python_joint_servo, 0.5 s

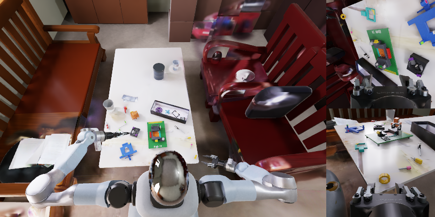R joints -75 1 -16 92 50 41 -28, 278 -315 50, 40 77 -50, 89 -46 1, 46. L joints 131 1 -81 -103 68 -40 -22, 432 268 210, 36 -72 -60, 21 69 -69, 62. Camera -90 32 1383, 53 -3 -85, -3 -100 2
right.servo_j([-1.311, 0.012, -0.287, 1.612, 0.881, 0.719, -0.496])
right.gripper.move(0.046)
left.servo_j([2.281, 0.010, -1.409, -1.789, 1.182, -0.705, -0.385])
left.gripper.move(0.062)

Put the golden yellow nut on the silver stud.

right.servo_j([-1.285, 0.066, -0.268, 1.612, 0.846, 0.652, -0.506])
